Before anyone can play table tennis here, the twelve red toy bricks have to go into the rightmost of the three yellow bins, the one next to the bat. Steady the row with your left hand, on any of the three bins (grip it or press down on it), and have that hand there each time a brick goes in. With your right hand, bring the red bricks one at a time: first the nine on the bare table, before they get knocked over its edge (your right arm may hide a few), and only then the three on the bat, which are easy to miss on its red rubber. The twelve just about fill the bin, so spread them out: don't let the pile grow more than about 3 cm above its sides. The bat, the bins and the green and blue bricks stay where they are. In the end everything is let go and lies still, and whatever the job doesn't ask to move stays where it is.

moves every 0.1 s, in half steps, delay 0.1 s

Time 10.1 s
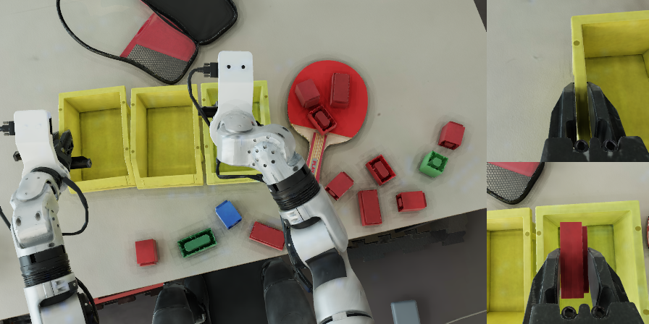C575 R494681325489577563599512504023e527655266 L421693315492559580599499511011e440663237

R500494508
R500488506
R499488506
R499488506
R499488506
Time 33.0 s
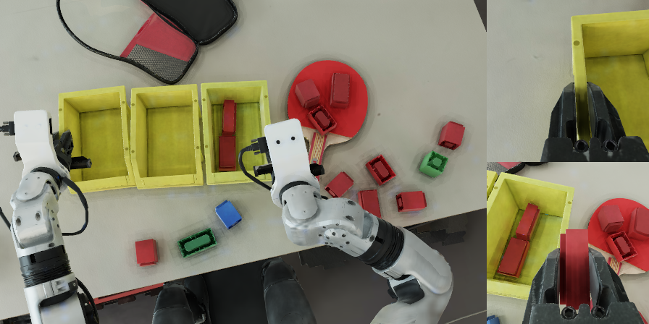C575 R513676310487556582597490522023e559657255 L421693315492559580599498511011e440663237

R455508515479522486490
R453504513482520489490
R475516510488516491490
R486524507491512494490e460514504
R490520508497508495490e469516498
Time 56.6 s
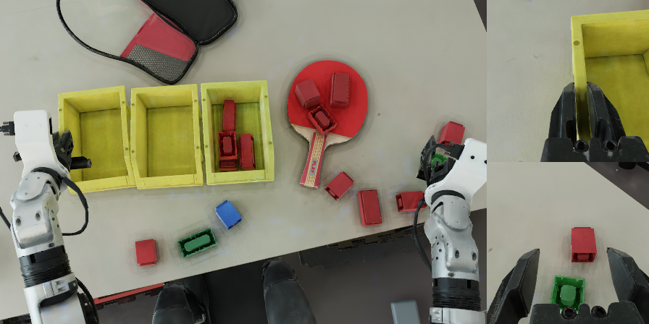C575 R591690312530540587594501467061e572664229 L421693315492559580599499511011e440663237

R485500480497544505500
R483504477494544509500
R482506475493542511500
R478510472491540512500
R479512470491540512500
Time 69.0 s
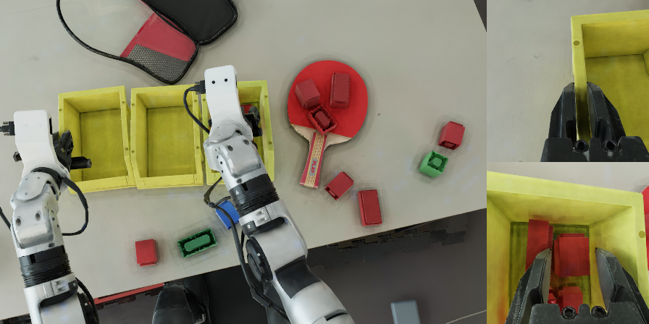C575 R500697328514575565597476507040e513655262 L421693315492559580599499511011e440663237

hold
hold
R498478500504500501500
R494454499508498500500
R492436500510498501500
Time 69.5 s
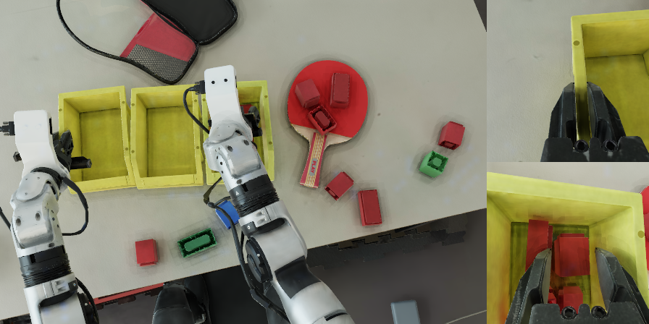C575 R500695328514574566597476506040e513656262 L421693315492559580599499511011e440663237

R492432500512496501500
R510426492514492503519
R526414486519486507519
R549436478516480510511
R561460472514478510500
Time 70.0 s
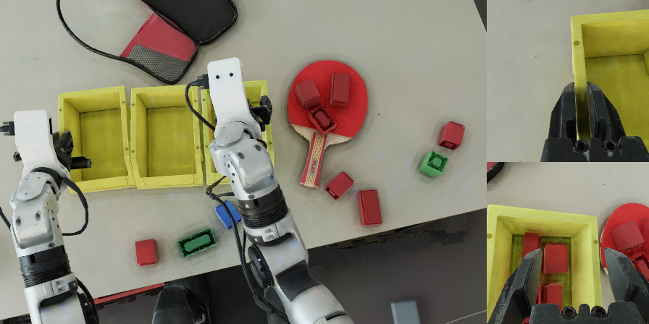C575 R504681327510567574597477508057e516660260 L421693315492559580599499511011e440663237

R538480479509484506500
R533488475506482508500
R546500475504482509500
R546502473503480511500
R533502469503480513500
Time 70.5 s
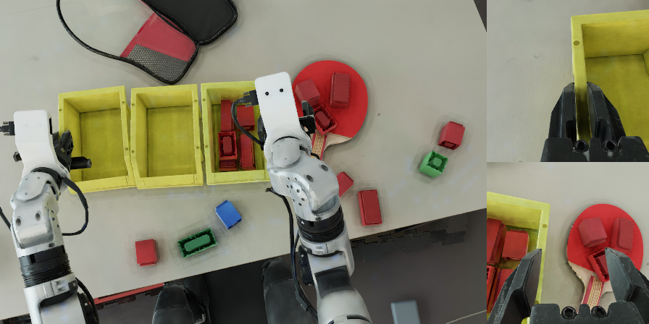C575 R518678323501562578596478516058e533667259 L421693315492559580599499511011e440663237

R546502466503484513500
R558504467501488513500
R556502465501490513500
R557502461499494512500e587496452
R557502461499496512500e583490449
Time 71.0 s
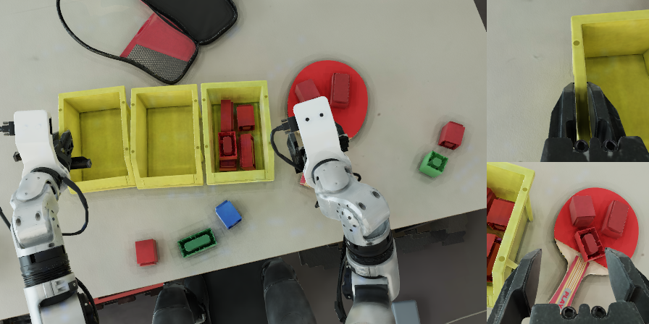C575 R529681315489563577595484526058e550670252 L421693315492559580599499511011e440663237

R553500456497500514500
R550502451497504514500
R553502454495506511500
R557504448492510506500e547488444
R556506444490514506500e544486443
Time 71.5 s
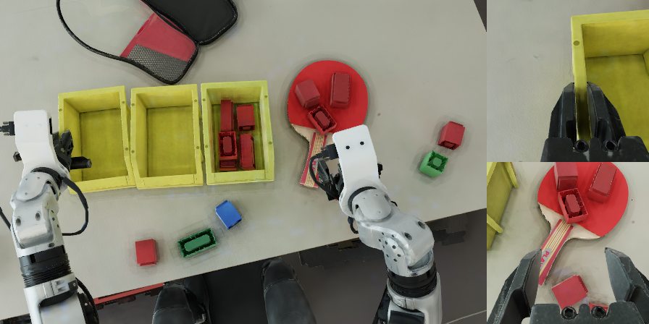C575 R541684304486566574596490527058e562670240 L421693315492559580599499511011e440663237

R549504446492514508500
R547504446492514508500
R551504447490516506500
R548508448489516503500e531476442
R534504463493512504500e531470452
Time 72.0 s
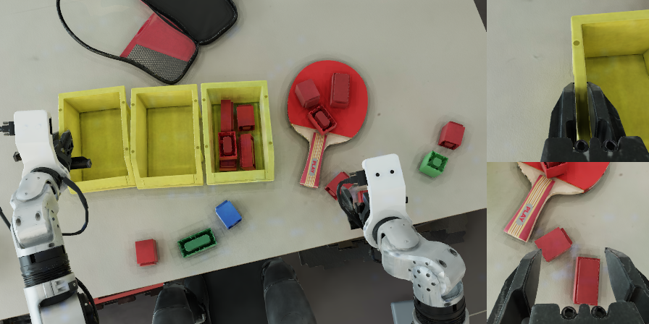C575 R550688291490573568598495519058e569668229 L421693315492559580599499511011e440663237

R525504475497510503500
R517508484500508506500
R521512483499508504500
R529510485498508501500e512480468
R526508488498508501500e516476471
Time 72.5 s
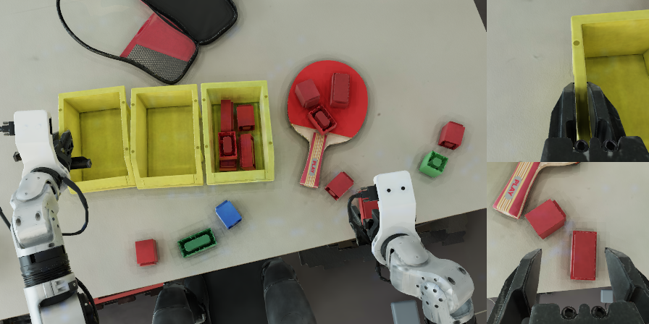C575 R554692285491576565599499515058e572666221 L421693315492559580599499511011e440663237

R523506489500508502500
R518506492500508502500
R521506489498508500500
R521506489498506500500
R521504491500506500500
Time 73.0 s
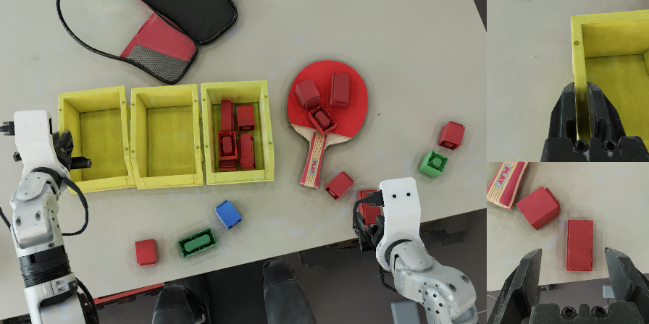C575 R555694283491577563599501513058e573663218 L421693315492559580599499511011e440663237

R519498497500506498500
R516494500502506499500
R515494500
R515494500
R515494498
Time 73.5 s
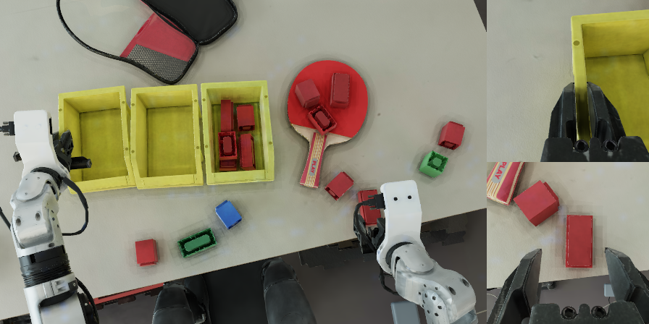C575 R556695282491577563599501512058e573664216 L421693315492559580599499511011e440663237

R513496499
R508498500
hold
hold
hold
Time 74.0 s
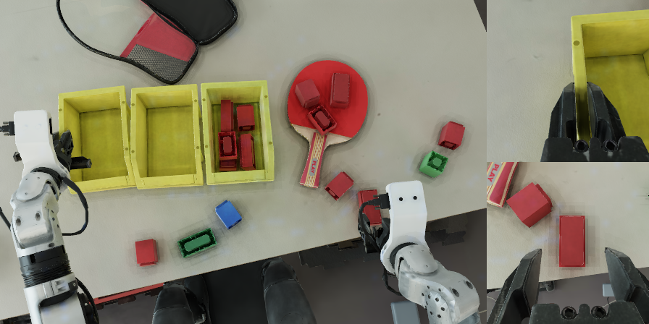C575 R558694282493577564599500510058e573663216 L421693315492559580599499511011e440663237

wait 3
R498524510
R497548520
R498556522498502500500
R499550518
R496540515
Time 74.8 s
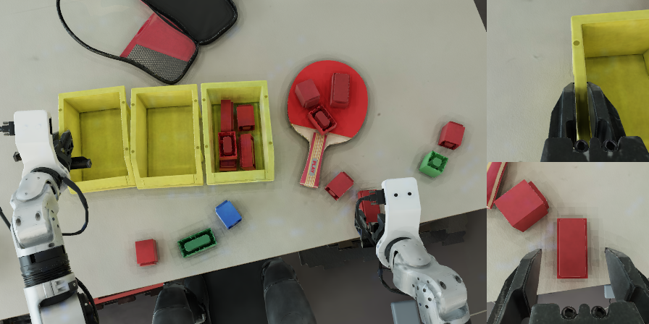C575 R558700285493577564600501510058e572665217 L421693315492559580599499511011e440663237

R497536514500502498500
R496522509500500498460
R495512505500500500460
R495502503502498500460
R495500503502498500470
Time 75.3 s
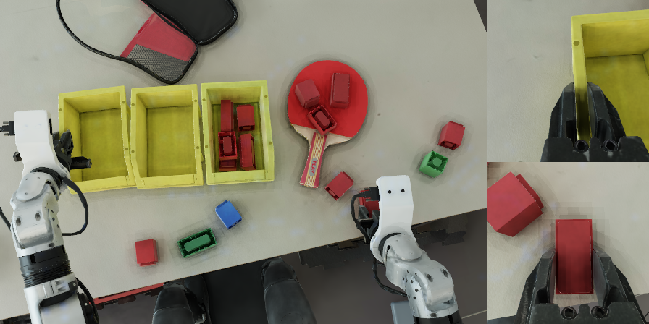C575 R558706287495577563600500508031e570667218 L421693315492559580599499511011e440663237

R495500503500498500470
R496500501500500500470
R492454506510498501490
R489406512522498504490
R467388539527490509490
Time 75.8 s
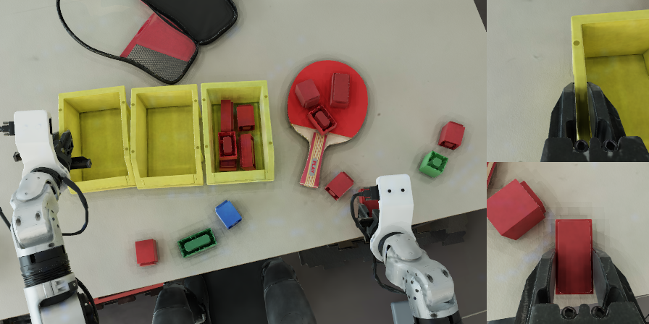C575 R557702288494575566600500509031e570667220 L421693315492559580599499511011e440663237

R449398561526484511490
R441436569516482510490
R447466563508486510490
R448488557502486509490
R465496539500490506490
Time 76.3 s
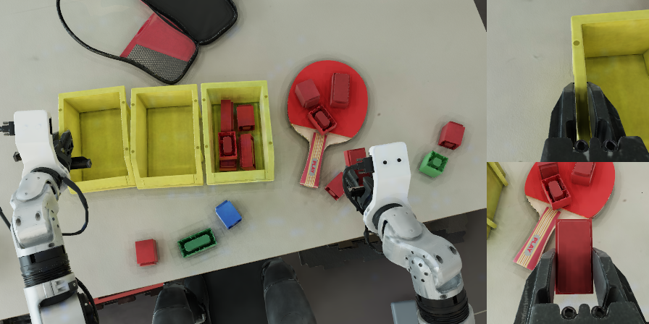C575 R548685300483563576598504519031e570666229 L421693315492559580599499511011e440663237

R463496538499492504490
R455490546501494504490
R442484555501492504490
R460496535497494503490
R457498530
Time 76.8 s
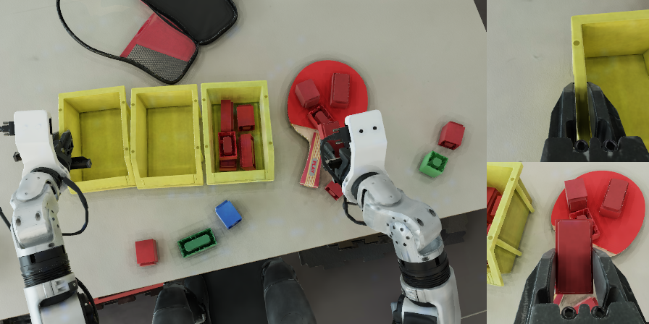C575 R536682311473560575596510527031e565665243 L421693315492559580599499511011e440663237

R446494534495500503490
R429488542495500505490
R451496529493500502490
R447498521489502501490
R436494523489506501490
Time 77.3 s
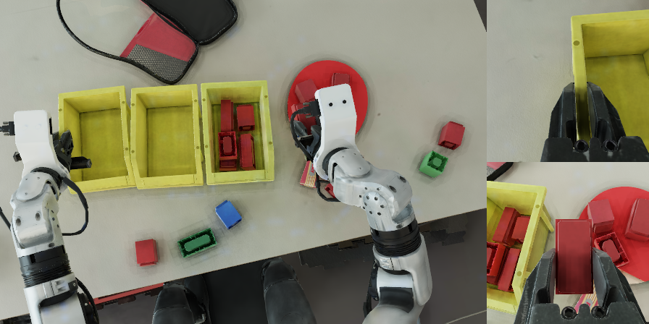C575 R525681319473562573596512525031e556664253 L421693315492559580599499511011e440663237

R417490526486506505490
R444494517489506501490
R445496515490506499490
R434492516490508499490
R421488519487508503490
